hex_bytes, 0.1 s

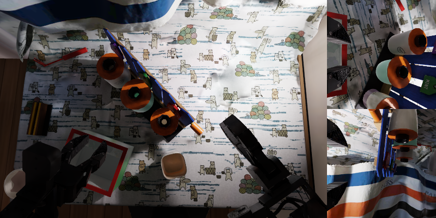R 142 463 39, -56 11 82, -14 -99 4, 63. L -192 533 -12, 20 80 56, 94 -1 -33, 41. Camera 691, -1 99 15, 100 1 0

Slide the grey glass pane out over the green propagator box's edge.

80080080080080080065881F7F682C81371F7FC9F1
